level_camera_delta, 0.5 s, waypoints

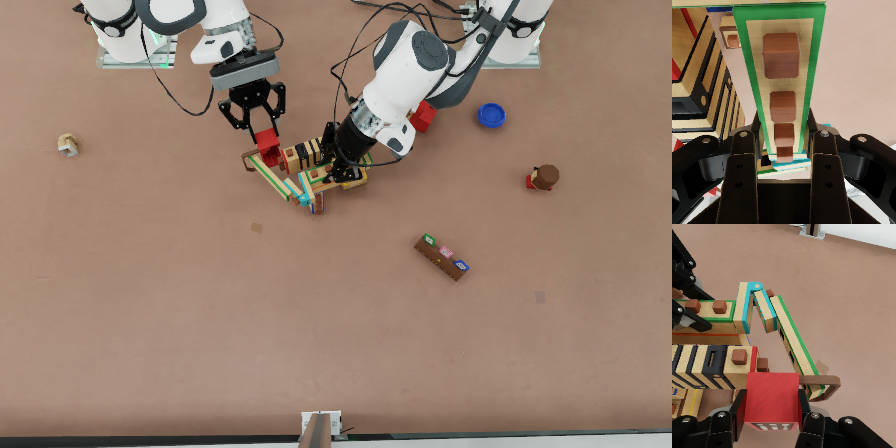R -136 834 478, 24 78 -58, -93 1 -37, 45. L -9 864 406, -46 87 -19, 35 -2 -94, 32. Camera 1050, 1 95 32, 100 -2 0

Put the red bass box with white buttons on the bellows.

R519504506500501500459 L500500500500500500468
